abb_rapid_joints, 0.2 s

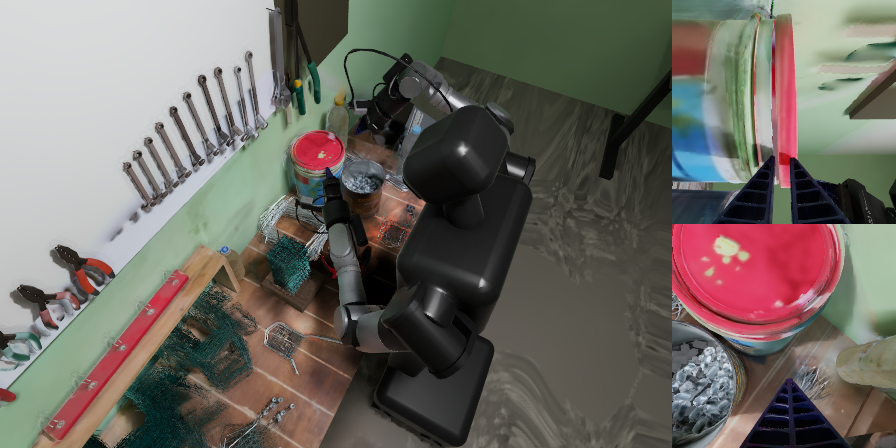R joints -13 -65 -17 -102 -78 79 -125, 437 -401 262, 54 29 -79, 65 -74 17, 0. L joints -34 2 -45 -76 -53 5 -71, 457 -227 231, 68 -74 -2, 2 -2 100, 14. Camera 41 475 1211, 25 -46 -85, -88 -48 0
T_ROB_R: MoveAbsJ [-13.3,-64.9,-16.6,-101.6,-77.7,79.0,-125.1], vmax, fine, tool0;
T_ROB_R: g_MoveTo 0.0;
T_ROB_L: MoveAbsJ [-34.2,2.3,-44.6,-75.7,-52.8,4.5,-70.9], vmax, fine, tool0;
T_ROB_L: g_MoveTo 13.7;

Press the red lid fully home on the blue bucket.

T_ROB_L: MoveAbsJ [-34.0,3.2,-45.6,-76.3,-52.2,5.6,-71.0], vmax, fine, tool0;
T_ROB_L: g_MoveTo 0.0;
